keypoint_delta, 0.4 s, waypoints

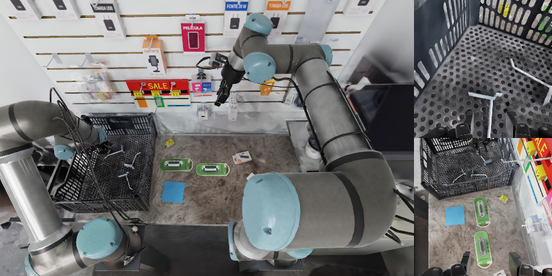R 43 627 597, -32 95 1, 17 5 98, 52. L -552 1092 660, 51 85 15, 40 -8 -91, 45. Camera 1162, 0 83 55, 100 0 0

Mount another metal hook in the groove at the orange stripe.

R500500500501500504499499495 L489507495483511493499504490
